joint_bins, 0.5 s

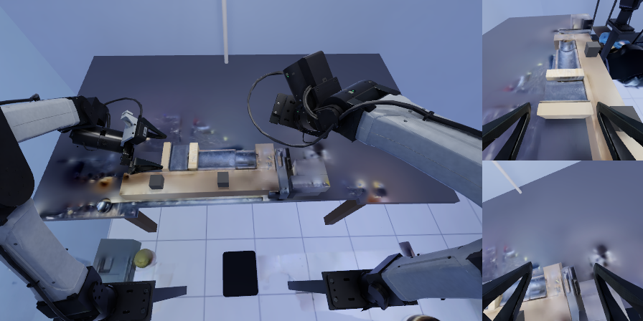R joints 30 92 76 -39 21 42, 389 -155 177, 63 -4 -77, -26 -95 -17, 91. L joints 7 119 78 -60 59 104, 360 213 81, 2 -86 -51, -100 -1 -3, 97. Camera 26 12 612, 48 -4 -87, -5 -100 2

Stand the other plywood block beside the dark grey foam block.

128 128 128 128 128 128 238 145 123 168 62 122 153 255
